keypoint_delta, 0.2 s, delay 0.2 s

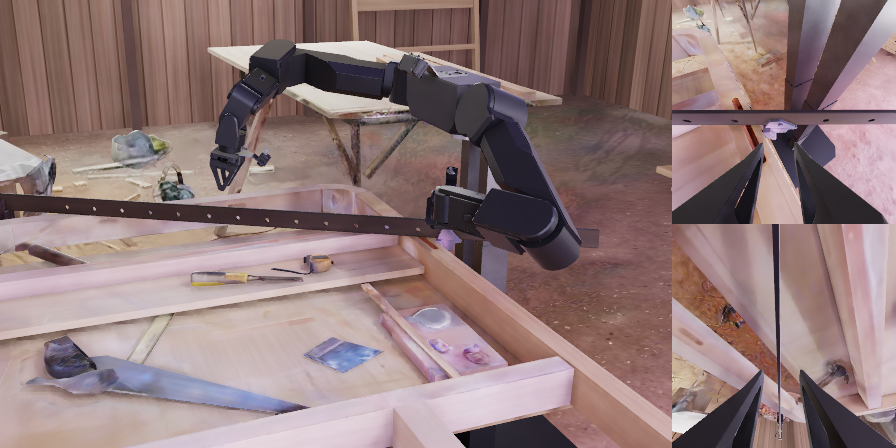R -281 598 1933, -18 98 3, -18 0 -98, 39. L 266 647 1776, 14 60 79, 98 1 -18, 34. Camera 785, 0 34 94, 100 0 0

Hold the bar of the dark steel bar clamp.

R501551504505501504503501495 L503552516536465517470467527
